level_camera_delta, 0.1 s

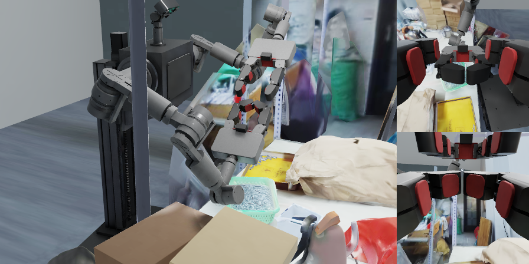R 234 524 1794, 38 -54 75, 89 1 -45, 1. L 214 478 1748, -39 55 -74, -87 4 48, 106. Base. Head 3 49. Camera 884, 0 34 94, 100 0 0

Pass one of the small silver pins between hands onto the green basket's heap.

R500500500500500500499 L503490506500500500499 B500500500 E500500
